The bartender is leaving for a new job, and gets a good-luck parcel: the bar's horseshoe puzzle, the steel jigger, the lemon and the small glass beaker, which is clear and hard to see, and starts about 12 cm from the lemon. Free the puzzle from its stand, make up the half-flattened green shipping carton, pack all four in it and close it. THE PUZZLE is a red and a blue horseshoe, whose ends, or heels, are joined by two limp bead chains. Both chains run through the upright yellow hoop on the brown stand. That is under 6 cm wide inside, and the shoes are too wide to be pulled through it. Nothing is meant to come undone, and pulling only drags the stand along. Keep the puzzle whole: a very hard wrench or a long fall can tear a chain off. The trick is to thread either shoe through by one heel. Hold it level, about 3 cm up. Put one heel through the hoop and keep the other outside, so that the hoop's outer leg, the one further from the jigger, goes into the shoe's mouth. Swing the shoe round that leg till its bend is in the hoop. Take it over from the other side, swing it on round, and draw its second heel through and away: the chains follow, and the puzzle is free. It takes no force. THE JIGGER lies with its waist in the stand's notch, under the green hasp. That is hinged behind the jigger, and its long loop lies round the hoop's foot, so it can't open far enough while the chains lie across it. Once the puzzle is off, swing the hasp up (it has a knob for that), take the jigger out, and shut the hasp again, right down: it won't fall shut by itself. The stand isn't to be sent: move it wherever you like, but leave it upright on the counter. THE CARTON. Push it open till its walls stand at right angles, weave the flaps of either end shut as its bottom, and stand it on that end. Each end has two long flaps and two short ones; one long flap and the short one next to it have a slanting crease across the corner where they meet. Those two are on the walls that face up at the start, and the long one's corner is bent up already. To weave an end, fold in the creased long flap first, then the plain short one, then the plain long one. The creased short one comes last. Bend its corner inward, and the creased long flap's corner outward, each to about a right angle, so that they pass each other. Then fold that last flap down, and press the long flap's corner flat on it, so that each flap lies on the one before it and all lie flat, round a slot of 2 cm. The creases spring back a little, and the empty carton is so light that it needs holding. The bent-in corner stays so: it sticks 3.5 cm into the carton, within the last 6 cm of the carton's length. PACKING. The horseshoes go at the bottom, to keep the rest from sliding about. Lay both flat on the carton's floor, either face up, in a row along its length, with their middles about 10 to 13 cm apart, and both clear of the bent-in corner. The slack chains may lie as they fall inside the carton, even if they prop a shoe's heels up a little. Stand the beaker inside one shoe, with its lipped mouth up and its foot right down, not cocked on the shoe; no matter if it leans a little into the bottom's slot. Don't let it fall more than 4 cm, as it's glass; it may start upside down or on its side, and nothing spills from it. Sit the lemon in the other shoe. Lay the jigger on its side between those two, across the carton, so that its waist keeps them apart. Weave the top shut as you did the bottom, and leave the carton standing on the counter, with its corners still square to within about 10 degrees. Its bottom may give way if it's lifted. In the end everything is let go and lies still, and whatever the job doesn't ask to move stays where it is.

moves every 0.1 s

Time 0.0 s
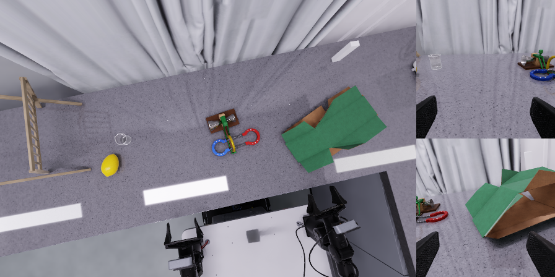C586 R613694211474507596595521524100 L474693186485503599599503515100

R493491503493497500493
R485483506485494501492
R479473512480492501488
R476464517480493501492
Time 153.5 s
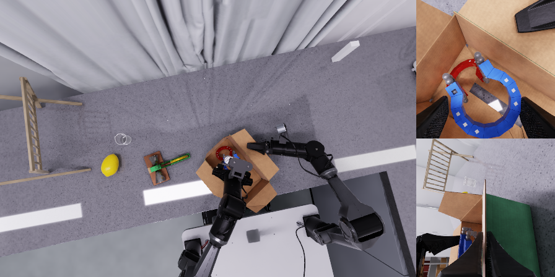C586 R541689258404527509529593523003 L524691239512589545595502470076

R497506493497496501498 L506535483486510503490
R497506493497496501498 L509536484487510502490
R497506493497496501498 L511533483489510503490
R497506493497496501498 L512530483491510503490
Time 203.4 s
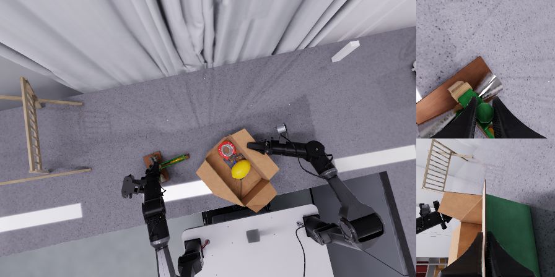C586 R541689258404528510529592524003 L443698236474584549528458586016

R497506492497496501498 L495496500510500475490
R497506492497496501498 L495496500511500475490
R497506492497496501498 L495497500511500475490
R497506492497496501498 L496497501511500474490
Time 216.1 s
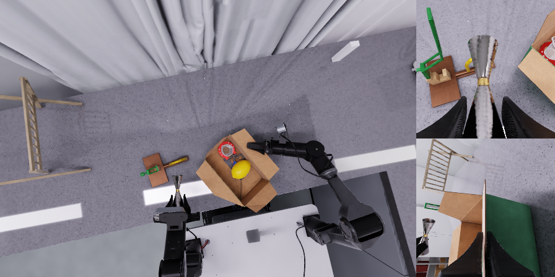C586 R541689258404528510529593524003 L475673214496575566600507499037

R497506493497496501498 L541501513498525504490
R497505493497496501498 L541500513498525503490
R497505493497497501498 L541500513499526503490
R497505493497497501498 L542499512499526503490
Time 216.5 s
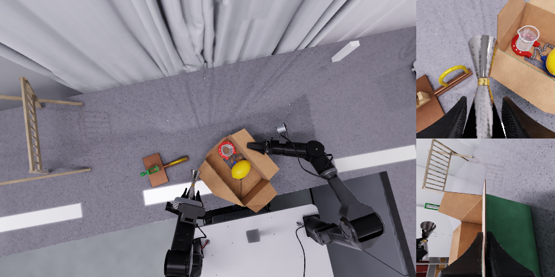C586 R541689258404528510529593524003 L487674219509577564595512472037

R498505493497496501498 L543499511499526503490
R497506493497496501498 L531499507499517501490
R497505492497496501498 L528498506499515500490
R498505493497497501498 L527498505499515499490
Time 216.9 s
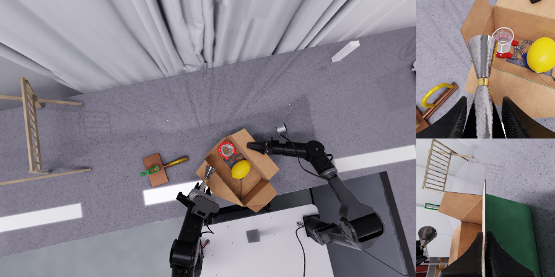C586 R541689258404528510529593524003 L496674223518578559587515453037

R497505493497497501498 L528497505499516499490
R497505493497496501498 L522497502500512499490
R497506492497496501498 L520497500500510498490
R497505493497497501498 L519497500500509498490
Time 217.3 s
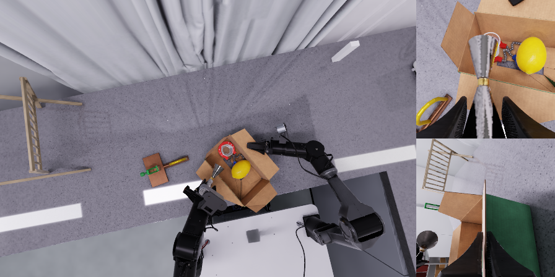C586 R541689258404528510529593524003 L501674225524579556580517442037

R497505493497496501498 L518496500499509498490
R498506493497496501498 L517496499499508498490
R498505493497497501498 L517496498499507497490
R497505493497497501498 L517496498500507497490
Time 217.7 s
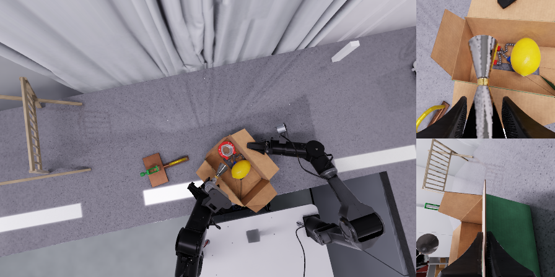C586 R541689258404528510529593524003 L505675226526580553575518436037

R497506493497496501498 L517496498500508497490
R497506493497496501498 L515495498500507497490
R498505493497497501498 L512495497500505496490
R497505492497497501498 L509495495499503496490
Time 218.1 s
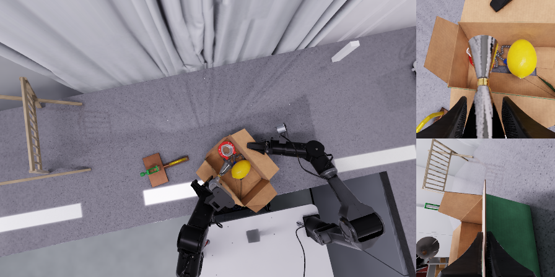C586 R541689258404528510529593524003 L507675227528581552571519433037

R497505493497496501498 L508495495499502496490
R498505493497496501498 L508495495500502496490
R497505493497497501498 L508495495500501496490
R497505493497497501498 L506495495500501497490
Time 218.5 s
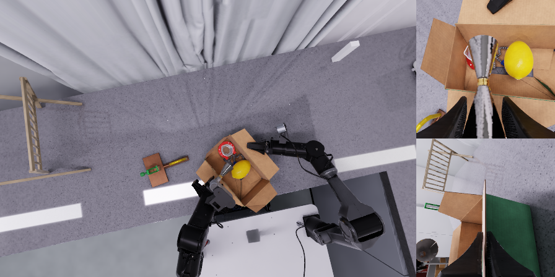C586 R541689258404528510529593524003 L508675226530581551571517432037

R497505493497496501498 L504496496
R497506492497496501498 L502497497
R498505493497497501498 L501497498
R498505493497497501498 L500497498
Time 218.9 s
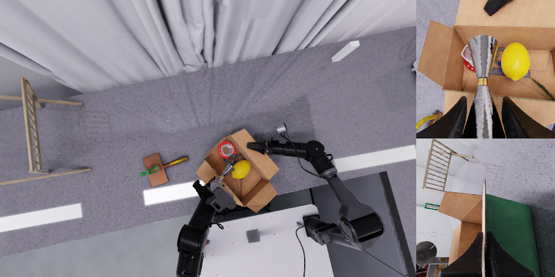C586 R541689258404528510529593524003 L509674226531580551571516431037

R497506493497496501498 L500498499
R497506493497496501498
R497505493497497501498
R497505492497496501498
R498505493497496501498 L508504510499501500490
R498505493497497501498 L516508521498502500490
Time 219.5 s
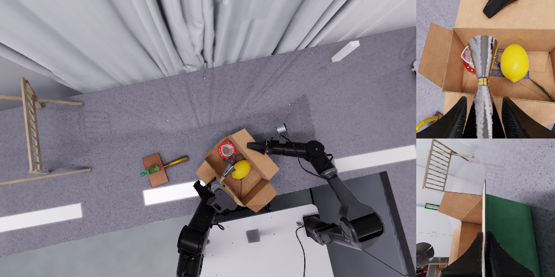C586 R541689258404528510529593524003 L510673227532580551570516431037

R497505493497497501498 L522512530497502500490
R497506493497496501498 L523516534496501500490
R498506493497496501498 L521518532496500500490
R497505492497497501498 L518518529496501500490
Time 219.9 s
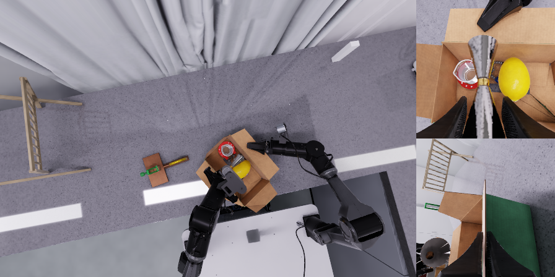C586 R541689258404528510529593524003 L518679236534582545568512427037

R497505493497497501498 L511521522495501500490
R498506493497496501498 L506525515495502500490
R498505493497496501498 L503528507493503500490
R497505493497497501498 L500529504493503499490
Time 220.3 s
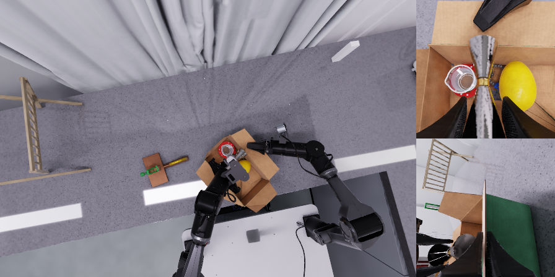C586 R541689258404528510529593524003 L521687240535585539566507425037

R497505493497497501498 L498531502493503499490
R497506493497496501498 L497533500493502499490
R498506493497496501498 L497534500495502499490
R498505493497497501498 L497534500496502499490
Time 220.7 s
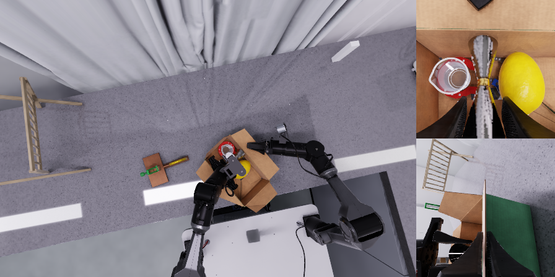C586 R541689258404528510529593524003 L521697240537587531563501423037

R497505493497497501498 L497532501497501499490
R497505493497496501498 L498530500
R498505493497496501498 L498522500
R497505493497497501498 L497515499
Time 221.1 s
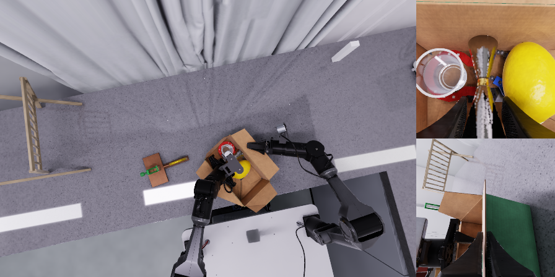C586 R541689258404528510529593524003 L521706240538588530562499422037

R497505493497497501498 L497508499
R497506492497496501498 L498505498
R497506492497496501498 L498504498
R497505493497497501498 L498504498
R497505493497497501498 L498504498498499499514
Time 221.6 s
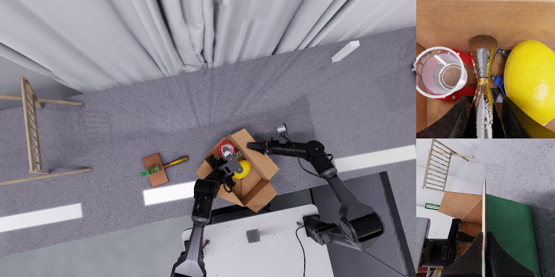C586 R541689258404528510529593524003 L521706241538587530562500422038

R497505493497496501498 L498504498
R498505493497497501498 L498503498
R497505493497497501498 L499503497498500500491
R498506493497497501498 L499503497498500501491
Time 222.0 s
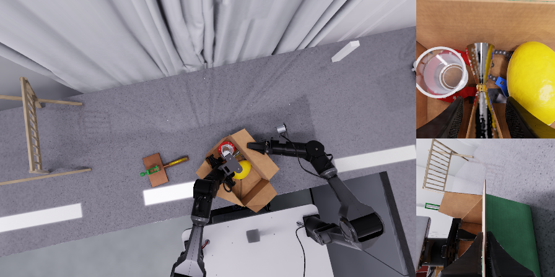C586 R541689258404528510529593524003 L521706241539587530563499422043

R498505493497497501498 L499503497499500501495
R498505493497497501498 L499503497
R498506493497497501498 L499503498
R498506493497497501498 L500501498
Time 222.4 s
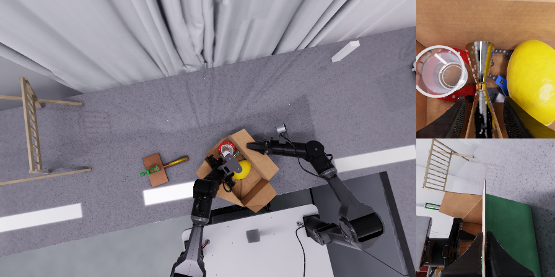C586 R541689258404528509529593524003 L521707241539587530563499422041

R498505493498497501498 L500501498499501500506
R498505493498497501498 L500501499499501500506
R498505494497497501498
R498505494497497501498
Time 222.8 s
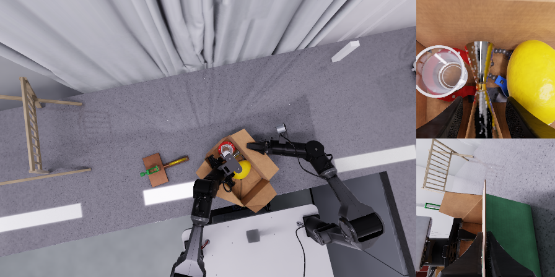C586 R541689258404527509529593524003 L521707240539587530563499422046

R498505493498497501498
R498505493498497501498
R498505493498497501498
R498505494498497501498
R498505493498497501498 L500489499
R498505493498497501498 L500478499
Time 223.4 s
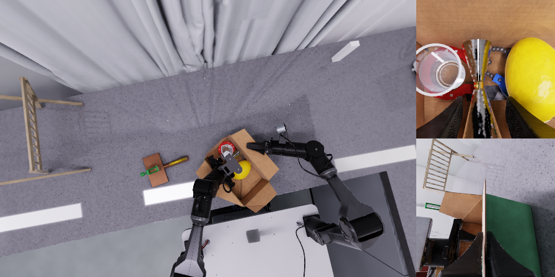C586 R541689258404527509529593524003 L521706239539588528562497422046

R498505493498497501498 L499465500502499500500
R499505494498497501498 L497455501505498501500
R499505494498497501498 L492444499511494501500
R498505493498497501498 L489434497515492501500
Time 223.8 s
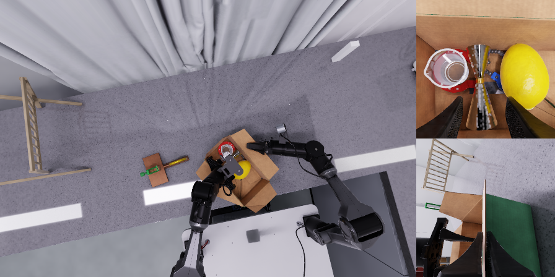C586 R541689258404527509529593524003 L519696238537588530564499423046

R498505494498497501498 L482441493516487500496
R499505494498497501498 L475451492514484499500
R499505494498497501498 L467468490511480498491
R498505494498497501498 L461480492510477497493
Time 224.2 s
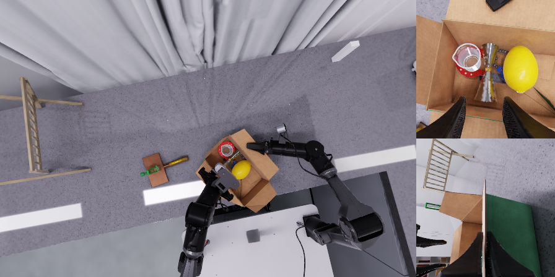C586 R541689258404527509529593524003 L512684233531585543575506435038

R498505493498497501498 L471487499509483497500
R499505493498497501498 L469488500509483497493
R498505494498497501498 L465489499509481497493
R498505494498497501498 L472489501508484498500
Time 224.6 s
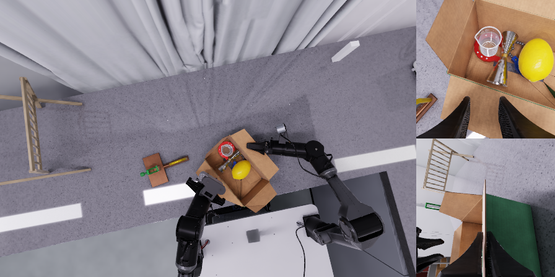C586 R541689258404527509529593524003 L502683228524583550586505450030

R499505494498497501498 L468488500509482498493
R498505493498497501498 L463489499509480498493
R498505494498497501498 L470490501509484499500
R499505494498497501498 L467489501509483499493
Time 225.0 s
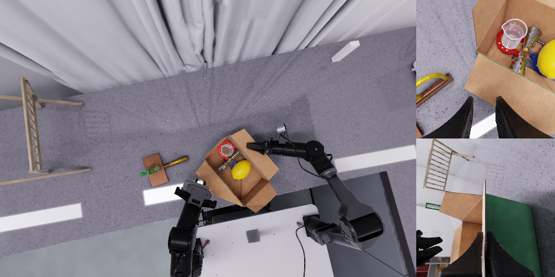C586 R541689258404527509529593524003 L492683224517582555594503467022

R499505494498497501498 L463490499509481499493
R498505494498497501498 L470490501508484499500
R498505493498497501498 L466490501508483500493
R498505493498497501498 L462490499509481500493
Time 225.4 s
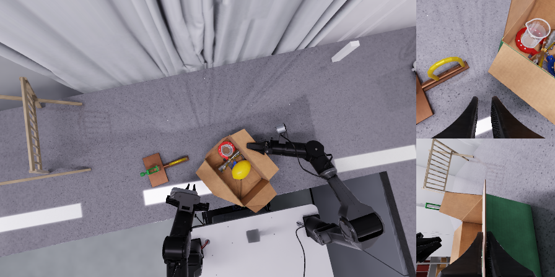C586 R541689258404527509529593524003 L483683220509580559599501484013

R499505494498497501498 L468490502509484500500
R499505494498497501498 L465491502509484500500
R498505493498497501498 L460493502509483501500
R498505493498497501498 L466493504508486501500
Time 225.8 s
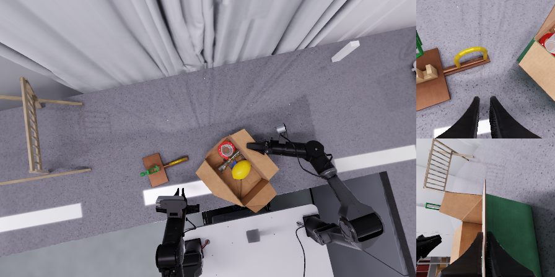C586 R541689258404527509529593524003 L473683217500579561600499502011

R498505494498497501498 L463494505508486502489
R499505494498497501498 L458496506509486502489
R499505494498497501498 L462496507509488503500
R498505493498497501498 L460499509509489503500
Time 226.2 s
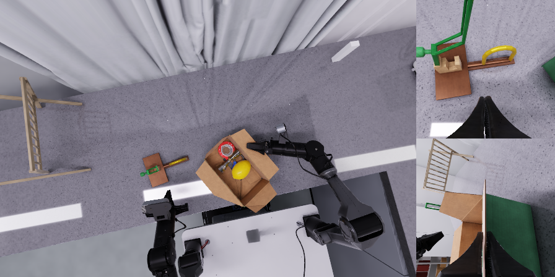C586 R541689258404527509529593524003 L462685215491578562599497517000

R498505493498497501498 L458501512509491504500
R499505494498497501498 L457501512509492504500
R499505494498497501498 L455505514509492505500
R498505493498497501498 L453509516508493505500
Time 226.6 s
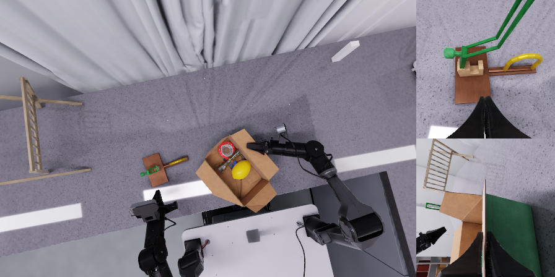C586 R541689258404527509529593523003 L451688215486574565597497525000

R498505494498497501498 L453510516507493505500
R498505494498497500498 L463506514506494505500
R499505494498497500498 L467503512506495505500
R498505494498497501498 L469502511506495505500
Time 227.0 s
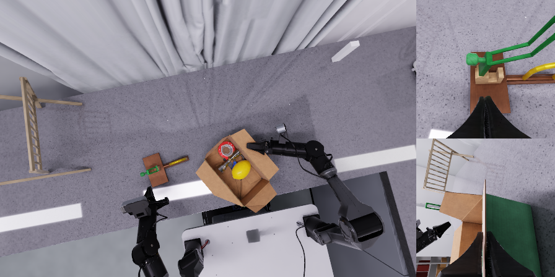C586 R541689258404527509529593523003 L442692217482572567596497529000

R498505494498497501498 L470502510505495505500
R498505493498497501498 L472502509505495504500
R498505493498497501498 L475501508504496504500
R498505493498497500498 L478500508504496504500
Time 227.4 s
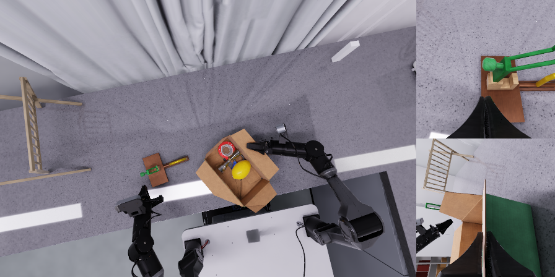C586 R541689258404527509529593523003 L437694218480570568595496531000

R498505493498497500498 L480500507504496504500
R498505494498497501498 L480499507504496504500
R498505494498497501498 L480499506503496504500
R499505494498497501498 L480499506503496504500
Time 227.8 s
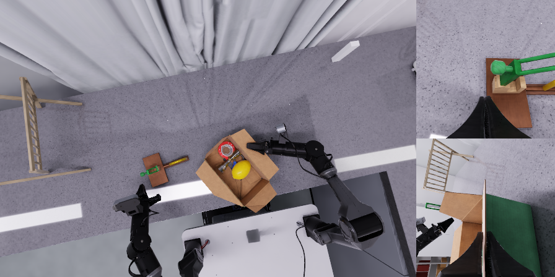C586 R541689258404527509529593523003 L434695219479570569595496532000

R499505494498497500498 L483498505503496504500
R498505493498497500498 L486496505503496504500
R498505494498497501498 L488495505503496503500
R499505494498497501498 L489496505502497503500
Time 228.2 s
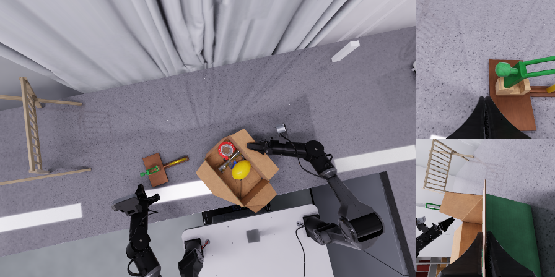C586 R541689258404527509529593523003 L433695219479569569594497533000

R498505493498497500498 L489496504502497503500
R498505493498497500498 L489496504502497503500
R499505494498497501498 L491495504502498503500
R499505494498497501498 L493495503502498503500
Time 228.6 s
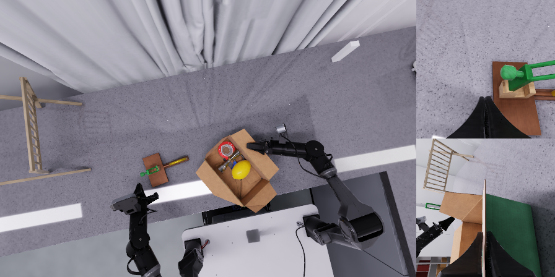C586 R541689258404527509529593523003 L431696220476568569594498534000

R498505494498497500498 L496496502
R498505493498497500498 L498497501
R498505493498497501498 L500498501
R498505494498497501498
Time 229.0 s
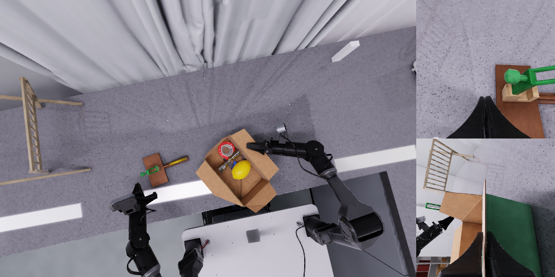C586 R541689258404527509529593523003 L430695220474567570594499535000

R499505494498497500498
R499505494498497500498
R498505494498497501498
R498505494498497501498
R498505493498497500498
R498505494498497500498
R498505494498497501498 L496506508
R498505494498497501498 L493512516
R499505494498497500498 L491516522500501500500
R498505494498497500498 L491517524
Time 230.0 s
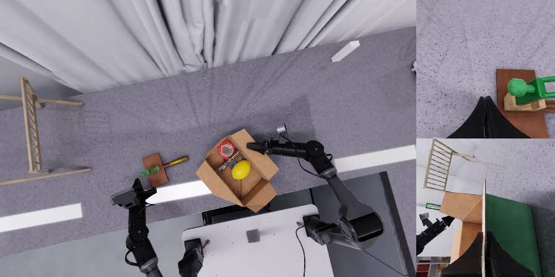C586 R541689258404527509528593523003 L428699225475568569594499535000

R498505494498497501498 L499504520
R499505494498497501498 L506492515
R499505493498497500498 L516484511
R498505493498497500498 L521482509
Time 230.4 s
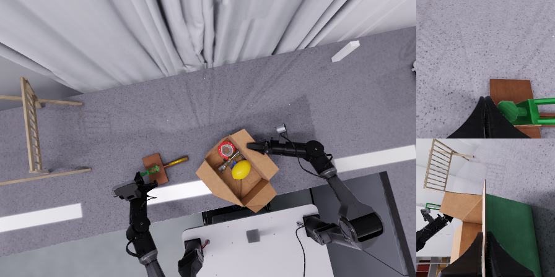C586 R541689258404527509528593523003 L430698231475568569594498535000

R498505494498497501498 L526486508
R498505494498497500498 L530488508501501500500
R498505493498497500498 L530493508
R498505494498497501498 L528497508
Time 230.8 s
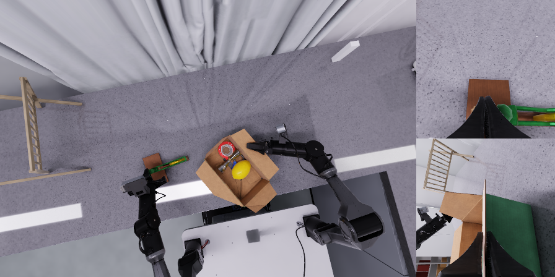C586 R541689258404527509528593523003 L439697235477569569594497534000

R498505494498497501498 L522500506
R498505493498497500498 L516502504502500502500
R499505494498497500498 L508499501502501503500
R498505494498497501498 L505498500502501502500
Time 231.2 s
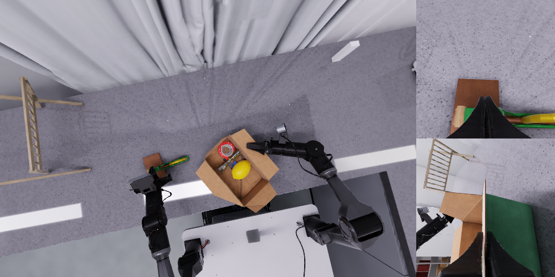C586 R541689258404527509528593523003 L443698236475568569593498536000

R498505494498497501498 L505499499
R499505494498497500498 L504500498
R499505494498497500498 L506487493
R498505494498497500498 L507474488
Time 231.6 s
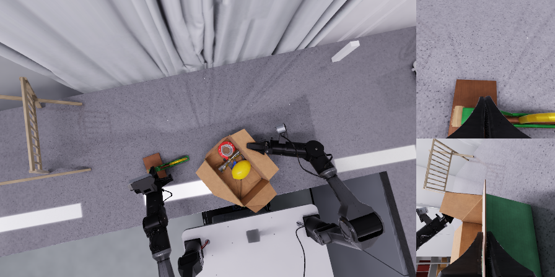C586 R541689258404527509528593523003 L445696236476568570594497535000

R498505494498497500498 L508466484
R498505494498497501498 L505459483
R498505494498497501498 L515463483500505503500
R498505493498497500498 L525471482499509502500
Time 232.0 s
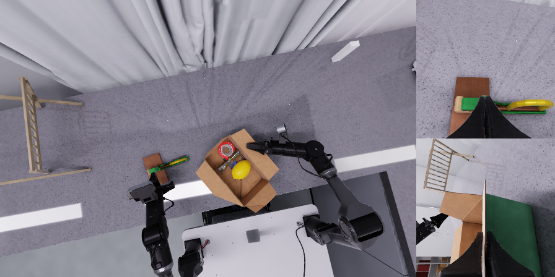C586 R541689258404527509528593523003 L449686231478568570595497532000

R498505493498497500498 L524481485498509502500
R498505494498497500498 L529487486498511502500
R498505494498497500498 L533490486498513502500
R499505494498497500498 L538491484498514501500
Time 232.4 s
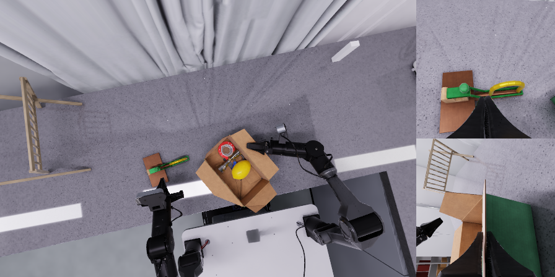C586 R541689258404527509528593523003 L460680227487569571598499520000

R498505494498497500498 L528496487498511501500
R498505494498497501498 L529498487497511500500
R498505494498497501498 L533499486496512500500
R499505494498497500498 L539498484496514500500
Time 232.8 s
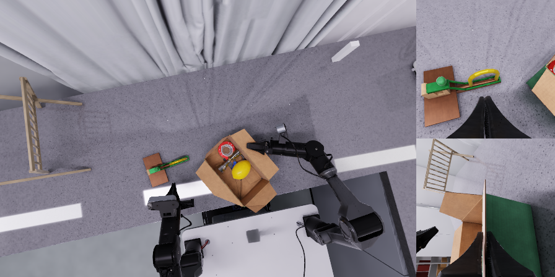C586 R541689258404527509528593523003 L471678222496570571600499506000

R499505493498497500498 L529499488497511501500
R498505494498497500498 L529499488497511500500
R498505494498497500498 L533499487497512500500
R498505494498497500498 L539498485496514500500
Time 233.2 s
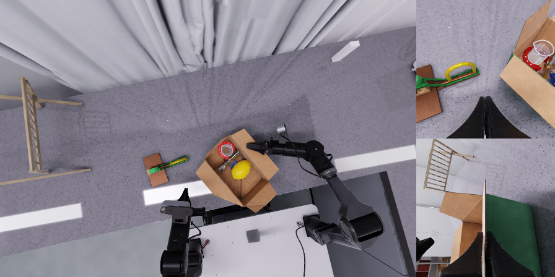C586 R541689258404527509528593523003 L482677218506572570600499492000

R498505494498497500498 L529499488497510500500
R498505494498497501498 L528498489496510499500
R498505494498497501498 L531495489496510499500
R499505494498497500498 L537494487496512498500
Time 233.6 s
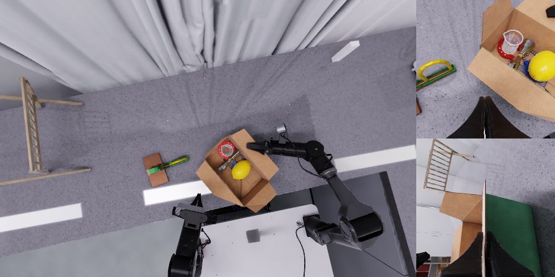C586 R541689258404527509528593523003 L494675214517574566598497478000

R499505494498497500498 L528496490497509498500
R498505494498497500498 L527496490497509498500
R498505494498497500498 L532495489496510496500
R498505494498497501498 L538494487495511495500
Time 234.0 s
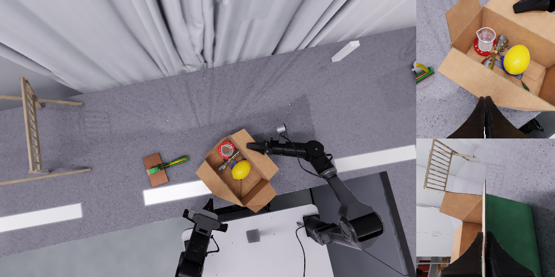C586 R541689258404527509528593523003 L504673210527574562594494466000

R498505494498497501498 L530496491495508495500
R498505493498497500498 L531497491494508495500
R499505494498497500498 L535497491493509494500
R498505494498497500498 L539498490492510493500
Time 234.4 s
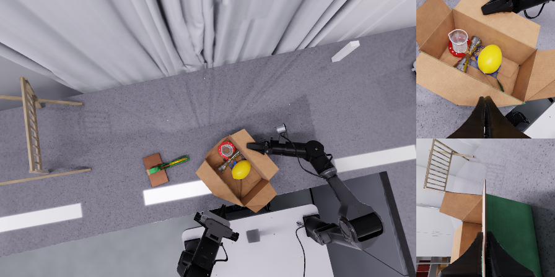C586 R541689258404527509528593523003 L515669206538574556589487457000

R498505494498497500498 L532500493493508495500
R498505494498497500498 L528501494493507495500
R498505494498497500498 L525502495494506496500
R498505494498497501498 L523502496494506496500
